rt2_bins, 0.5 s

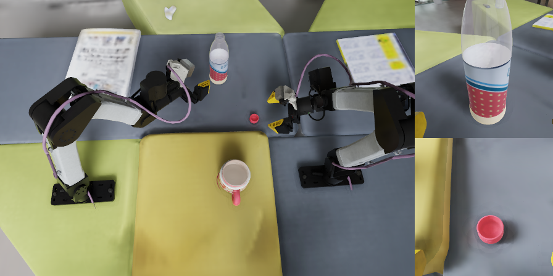R 219 -232 62, 9 86 -50, 99 -15 -7, 93. L 343 13 134, 65 -73 -19, -75 -66 0, 94. Camera -191 0 885, 38 -1 -93, -7 -100 -2

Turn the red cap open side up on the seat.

0 128 128 128 128 127 128 1 128 128 128 128 128 128 0
